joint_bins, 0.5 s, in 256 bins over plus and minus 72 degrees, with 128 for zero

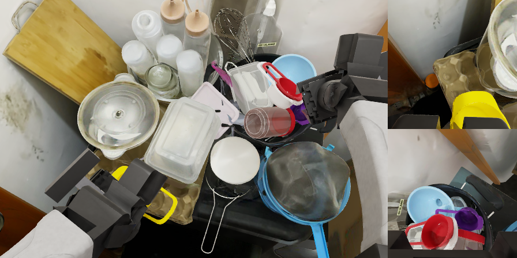R joints 5 124 114 -41 4 61, 554 -120 201, 64 -1 -77, -65 -55 -53, 38. L joints -18 72 43 -46 -41 -80, 247 203 126, 38 56 -74, 89 -42 14, 3. Camera 125 -6 729, 48 15 -86, 28 -96 -1

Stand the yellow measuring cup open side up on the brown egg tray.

128 128 128 128 128 128 131 127 129 125 134 124 130 0
